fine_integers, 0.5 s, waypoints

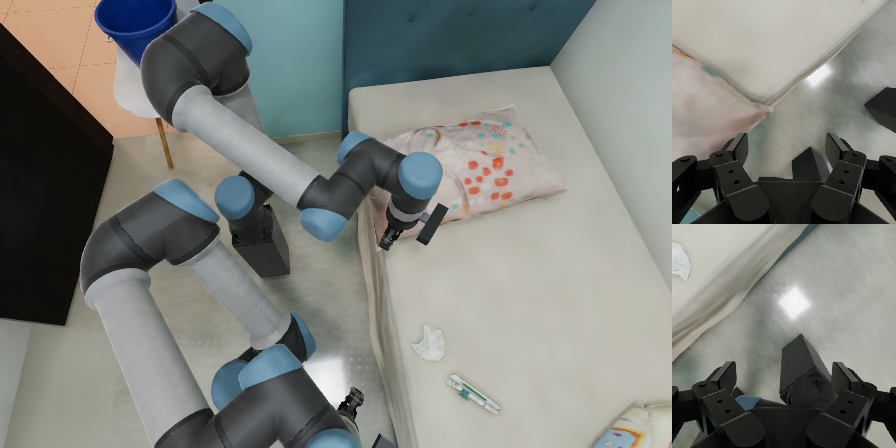R 223 -335 767, 2 0 -100, -66 -75 -2, 85. L 423 56 730, 0 0 -100, -66 -75 -1, 69. Camera 235 -224 1492, 5 39 -92, 99 -13 0
22275,-33511,76684,-29319,11012,-291,8492,42277,5595,72962,-29355,11045,-39,6905

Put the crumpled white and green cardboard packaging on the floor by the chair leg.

21747,-33696,76442,-29287,10999,-260,8492,50111,-12428,67789,-29330,11092,-64,6201
